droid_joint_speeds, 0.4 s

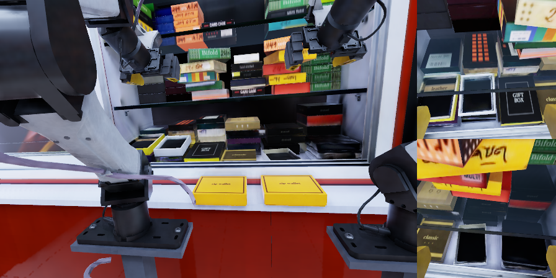R joints 30 43 59 -47 23 13, 242 -162 71, 88 7 -47, 8 -100 0, 94. L joints 15 41 58 -46 16 9, 246 248 71, 89 -5 -46, -6 -100 -1, 94. Camera -307 18 14, 96 17 -21, 16 -98 -8

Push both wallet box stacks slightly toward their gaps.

[0.49, -0.33, -0.33, 0.53, 0.36, -0.17, 0.01, -0.87, -0.43, -0.33, 0.48, -0.60, -0.29, 0.01]
